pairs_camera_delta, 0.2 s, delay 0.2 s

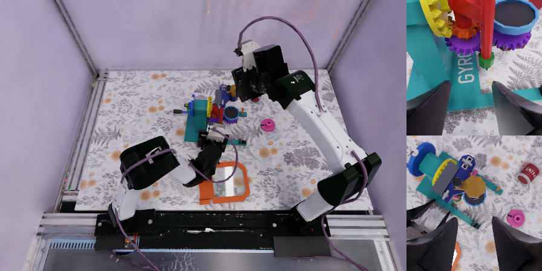R 131 -152 840, -34 -28 90, 88 -44 20, 44. L 41 -9 1027, 16 -79 59, 98 19 -2, 50. Camera 965, -1 -51 -86

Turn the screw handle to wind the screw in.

R: position x=-27 y=-17 z=-6 rotation rx=+2.8 ry=-3.3 rz=+0.0 grip=-1 | L: position x=+21 y=-8 z=-2 rotation rx=+1.6 ry=+1.1 rz=-3.9 grip=-1
